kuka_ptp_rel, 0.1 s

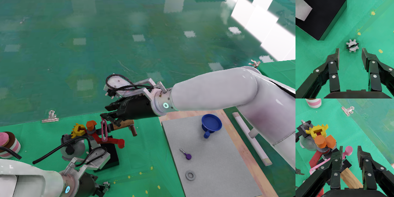R joints 89 -59 -59 65 86 52 -129, 597 -23 263, 45 60 -66, 83 -55 7, 28. L joints -109 84 143 -80 -61 -20 31, 435 27 71, 25 -24 -94, -71 -71 -1, 42. Camera 220 -48 763, 63 -19 -75, -20 -98 7

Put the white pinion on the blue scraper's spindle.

L: PTP_REL {A1 2.55, A2 0.07, A3 -2.34, A4 2.97, A5 -3.54, A6 -1.05, A7 6.36}
L: GRIP(41.0)
